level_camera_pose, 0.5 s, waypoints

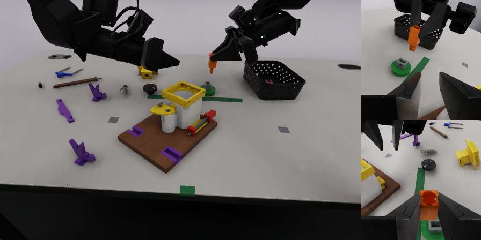R 97 180 537, -88 47 -3, -1 4 100, 20. L -15 174 470, 90 34 28, 38 -28 -88, 23. Camera 301, 1 60 80, 100 -2 0
R524545384412547497499504600020 L496543368590534528538472412023

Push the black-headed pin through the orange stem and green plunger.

R523547388414550499499500600008 L477546370574544552566470431023
